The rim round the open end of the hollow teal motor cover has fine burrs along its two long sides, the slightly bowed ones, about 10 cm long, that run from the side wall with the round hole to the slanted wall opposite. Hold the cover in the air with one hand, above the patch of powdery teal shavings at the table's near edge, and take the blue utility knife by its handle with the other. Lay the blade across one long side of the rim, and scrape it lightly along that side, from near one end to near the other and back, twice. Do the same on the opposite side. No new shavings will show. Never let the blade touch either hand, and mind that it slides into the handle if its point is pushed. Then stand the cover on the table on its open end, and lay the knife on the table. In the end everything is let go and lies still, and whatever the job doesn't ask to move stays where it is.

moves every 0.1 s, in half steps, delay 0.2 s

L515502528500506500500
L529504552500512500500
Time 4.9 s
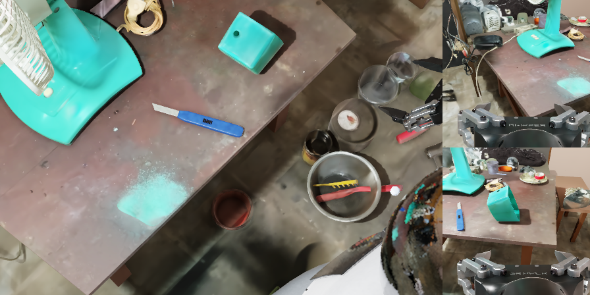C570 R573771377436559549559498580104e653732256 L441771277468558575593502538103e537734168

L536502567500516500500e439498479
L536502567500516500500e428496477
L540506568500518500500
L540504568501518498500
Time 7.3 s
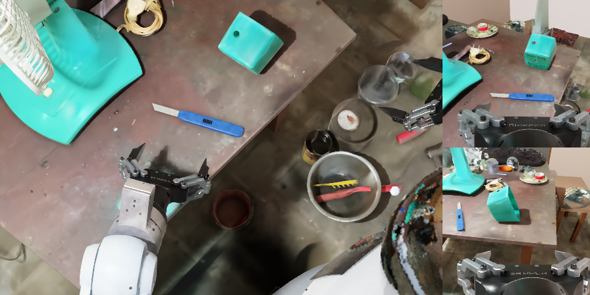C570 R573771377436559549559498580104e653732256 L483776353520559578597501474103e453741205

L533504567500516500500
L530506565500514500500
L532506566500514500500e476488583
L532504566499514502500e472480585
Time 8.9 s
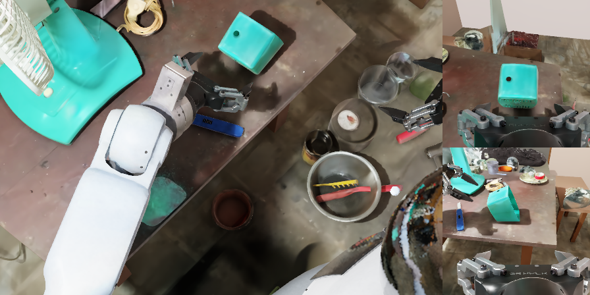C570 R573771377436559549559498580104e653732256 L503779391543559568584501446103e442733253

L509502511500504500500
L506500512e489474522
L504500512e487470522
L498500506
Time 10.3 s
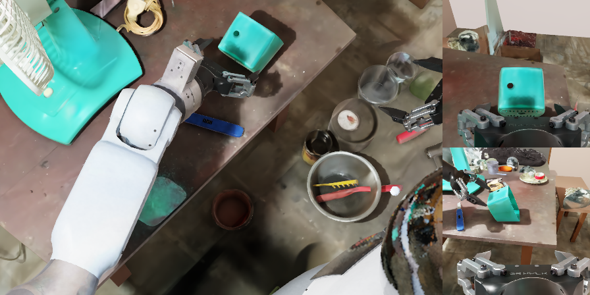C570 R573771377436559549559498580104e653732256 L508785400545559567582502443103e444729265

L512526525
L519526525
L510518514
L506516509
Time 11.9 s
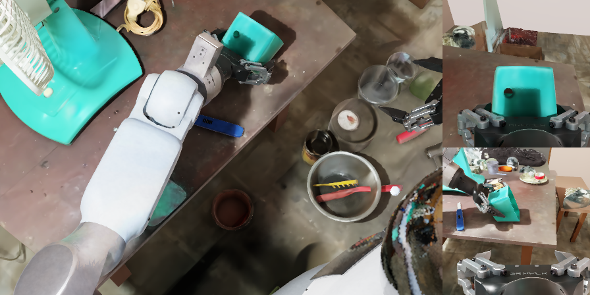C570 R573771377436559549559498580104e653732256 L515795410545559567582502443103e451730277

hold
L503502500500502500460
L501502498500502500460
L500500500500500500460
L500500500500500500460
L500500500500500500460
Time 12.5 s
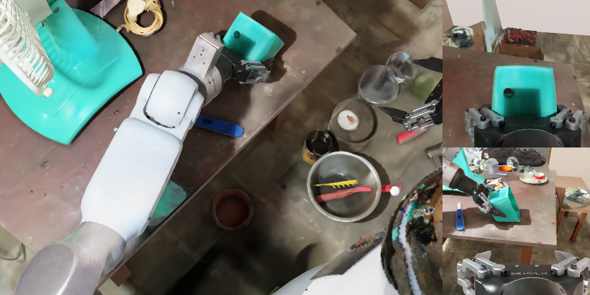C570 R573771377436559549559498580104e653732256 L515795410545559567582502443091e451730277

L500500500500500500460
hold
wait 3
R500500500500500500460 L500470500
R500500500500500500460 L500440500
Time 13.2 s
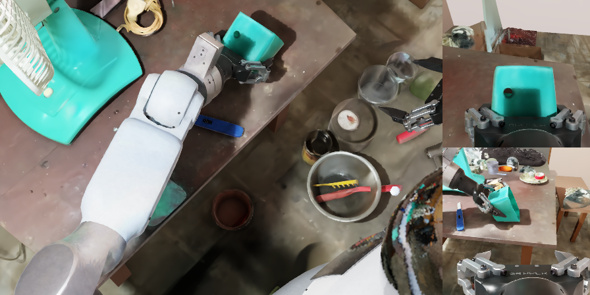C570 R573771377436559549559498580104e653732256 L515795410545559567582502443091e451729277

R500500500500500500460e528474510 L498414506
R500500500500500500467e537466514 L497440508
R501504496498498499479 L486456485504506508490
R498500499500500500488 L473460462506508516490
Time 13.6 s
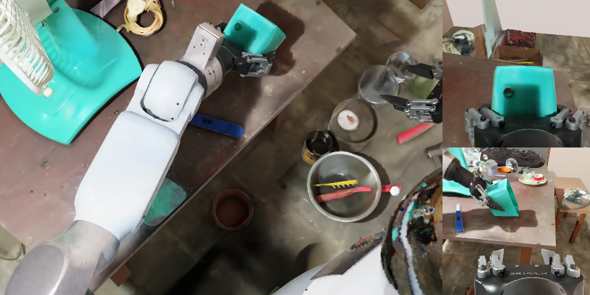C570 R573771378436559549560498580059e655730256 L516786410545560566582501443091e448726276

Re528472512 L467448460507510517490
R493502500e533466519 L472456453509512519490e453444467
R485506494500496500500 L465470446509514521490e453442459
R482502497 L466478447509512521490
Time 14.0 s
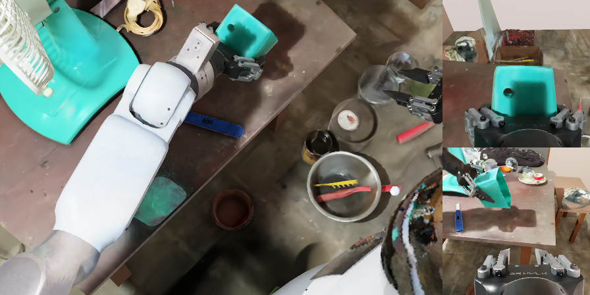C570 R573772377436559549560498580043e659727258 L510778402543562566577513438091e441719270

R474504499500498503500 L469480447509512521490
R464508499500496503500e521494532 L469480444508514523490
R462508498e527490538 L468484448508512520490
R453512497500494503500 L468484448511512520490
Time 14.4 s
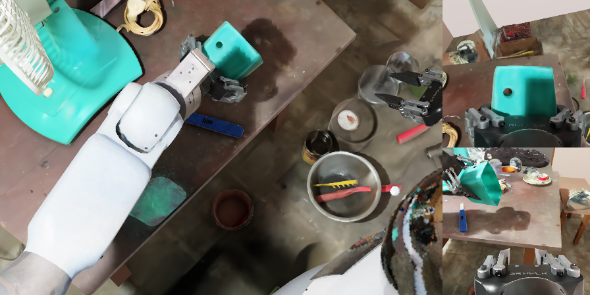C570 R569772377434558548558498582043e661727261 L503775392539564566570527433091e434712263

R440516495501492506500 L465488441509514521490
R445514495501494506500 L469488447506512519490e478458455
R442516496500494503500 L471486450508512520490
R433518494500492503500e512516560 L468488448509514521490
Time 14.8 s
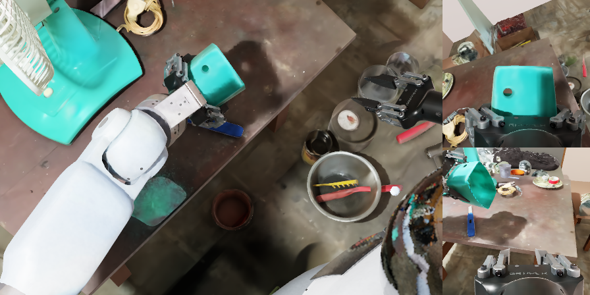C570 R559775376431556545554499584043e663729268 L496773381534566567559540430091e429705252

R433516494501492506500e512516562 L466490447508512520490
R434518493501492506500 L468490448508512520490
R431520493499492504500 L471490448508512520490
R429520494499492504500 L466492447508512520490
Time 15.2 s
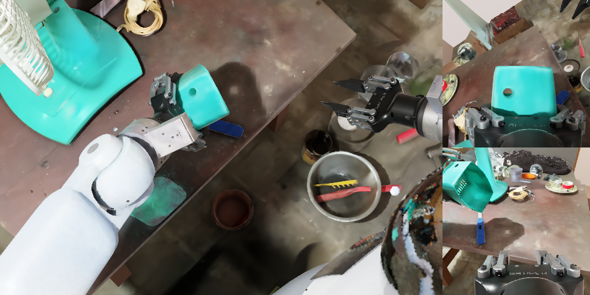C570 R546778375427554542549499587043e662734277 L489772371530567568546552428091e426698242

R458514497 L483492468505508511490
R459516496500496503500e501510544 L481492467505506511490e500494458
R446520496500494503500e494516554 L474490457507510517490e502492445
R433524492500490503500 L468492445508512520490
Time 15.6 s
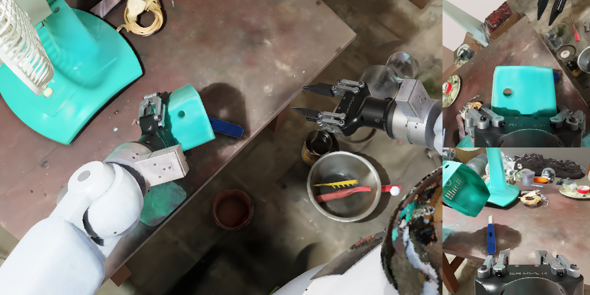C570 R533781374423551538544500590043e658742286 L484771362527567569532561428091e425694231

R460516498 L485496465505508511490
R461516497500496503500 L481492467505506511490
R446520496500496503500 L473490459507510517490
R433524494499494504500 L464492447508510520490
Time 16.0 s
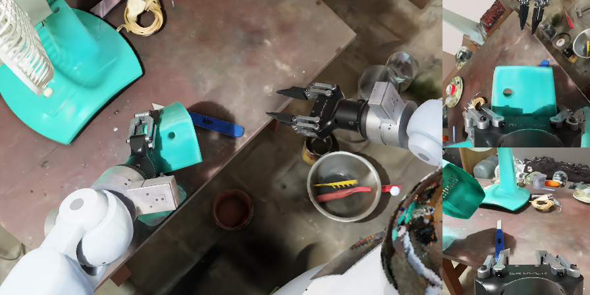C570 R522783373420550534539500592043e655746293 L479770354524567570522567429091e426692222

R461516497e488512538 L481494467504506512490
R462518498499496502500e488510538 L481494467504508512490
R453520497500494503500 L475490463507510515490
R448520498500494503500 L469494457507508515490
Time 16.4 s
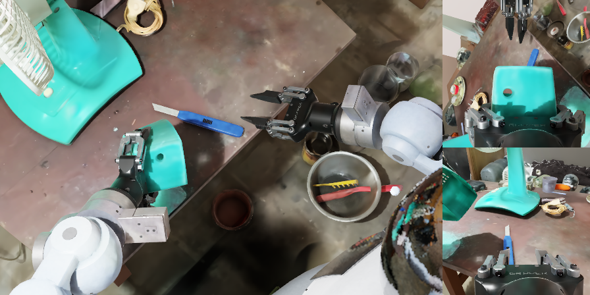C570 R511786372418548531535501594043e649751299 L474769346521567571510571431091e427689212

R459520496 L480492466505508513490
R468516497499498502500 L490494483503504507490
R475516497 L498494496e505506489
R483514500499500502500 Le502508494
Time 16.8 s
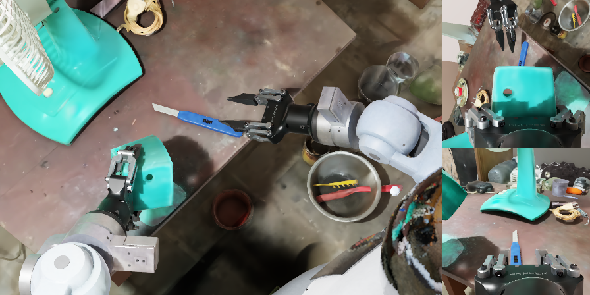C570 R501788371415546527531500595043e643755304 L469769339518566573499574433091e430687203

R487512498e499498522
R492512501499500502500e504494522
R496512502
R497512500
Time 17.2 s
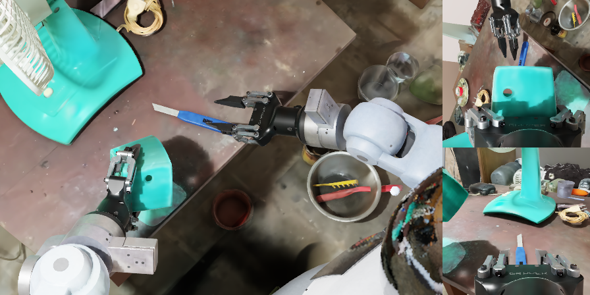C570 R496789370414544526529501596043e640757307 L469768339518566573498574433091e430688202

R496510499498500499500
R494510501
R499510502
R503510500
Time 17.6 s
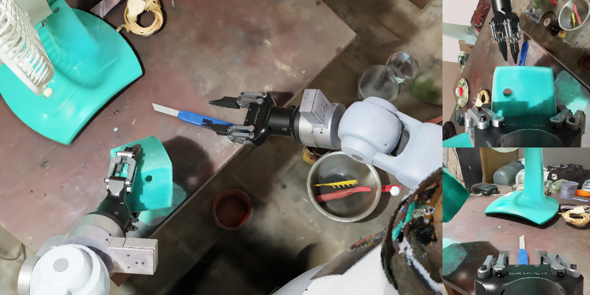C570 R494790370414544525528500596043e639758309 L469768339518566573498574433091e431688202

R507508500e510492507
R508508503e511492508
R509508501
R508506503
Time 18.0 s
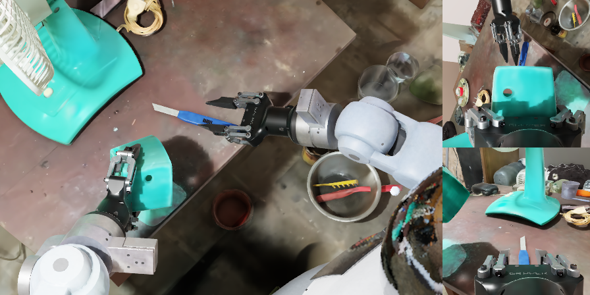C570 R493790370414544525528501596043e638758310 L469768339518566573498574433091e431688202

R507508500
R504504501
R503504500
hold
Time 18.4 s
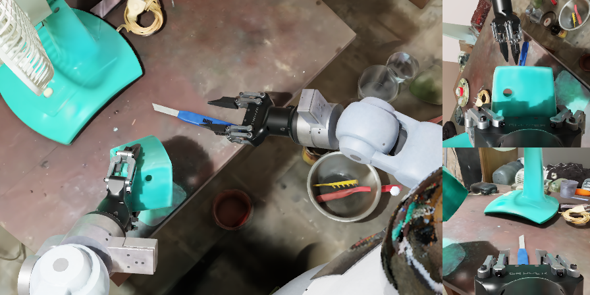C570 R494791370414544525529501596043e639757310 L469768339518566573498574433091e431688202

hold
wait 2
R488510506500498500500
R478520511
R474520513502498501500
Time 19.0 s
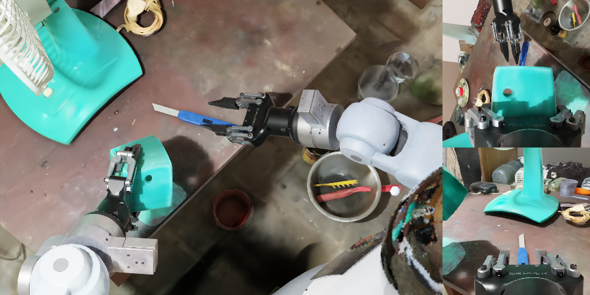C570 R493792370414545525528501596043e639757311 L469768339518566573498574433091e431688202

R481510506
R489512502
R492514501
R493516500
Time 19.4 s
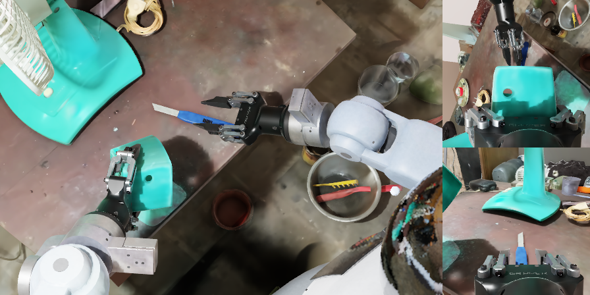C570 R490795372414544525528500596043e636759313 L469768339518566573498574433091e431688202

R493512500
R493508500e496500509
R493508500e496500512
R495510504
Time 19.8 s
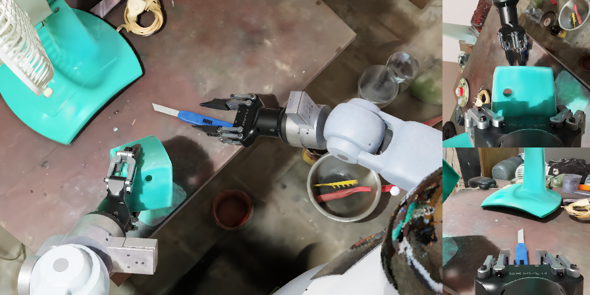C570 R490798372414544525528501596043e635759313 L469768339518566573498574433091e431688202

R496508502
R496504502
R496498502
R496496502
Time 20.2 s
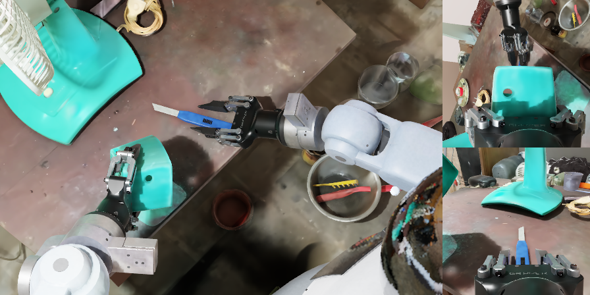C570 R489800372414545524527501596043e635759314 L469768339518566573498574433091e431688202

R497496500
R497496500
R497496500
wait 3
R497502500
R497506500
R499510502
R501514498
R500512497
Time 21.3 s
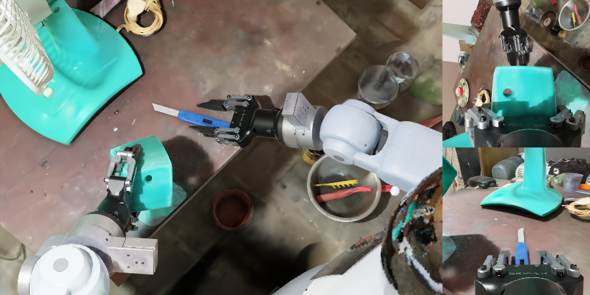C570 R488801373414544525528500596043e634759314 L469768339518566573498574433091e431688202

R500512497
R500512497
R501512498
R501514498
